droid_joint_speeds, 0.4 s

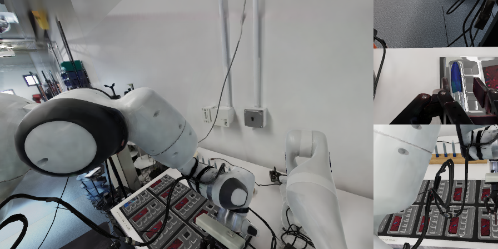R joints -19 48 6 -102 -21 107 -11, 420 -176 42, -68 -13 -73, -19 98 0, 37. Camera 290 -402 644, 50 80 -34, 81 -57 -16

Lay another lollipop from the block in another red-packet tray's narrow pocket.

[-0.05, -0.37, 0.17, -0.33, 0.14, 0.58, 0.06, 0.58]
